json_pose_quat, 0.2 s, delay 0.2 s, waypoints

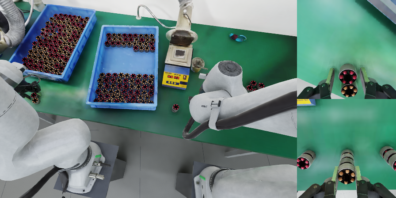R 319 -192 84, 0 0 -100, 1 -100 0, 35. L 252 701 15, 0 -1 -100, 58 -81 0, 55. Camera -2 -3 831, 40 8 -91, 19 -98 0
{"right": {"position": [0.319, -0.192, 0.084], "rotation": [0.002, 1.000, 0.004, -0.001], "gripper": 0.035}, "left": {"position": [0.252, 0.701, 0.015], "rotation": [0.002, 0.952, 0.305, -0.003], "gripper": 0.055}}

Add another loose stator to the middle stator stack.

{"right": {"rotation": [0.000, 1.000, 0.005, -0.004], "gripper": 0.006}, "left": {"position": [0.252, 0.700, 0.016], "rotation": [-0.001, 0.955, 0.298, -0.001], "gripper": 0.051}}
